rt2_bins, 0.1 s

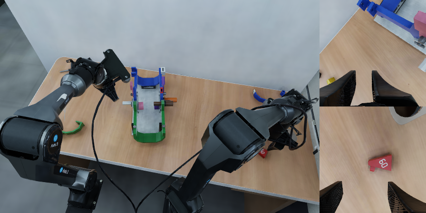R 246 -378 85, 3 4 -100, -42 -91 -5, 61. L 338 173 142, 51 10 -85, -56 -72 -42, 23. Camera -178 -117 807, 56 11 -82, 20 -98 1

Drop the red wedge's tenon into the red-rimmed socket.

0 128 126 126 127 128 128 82 128 128 128 128 128 128 195
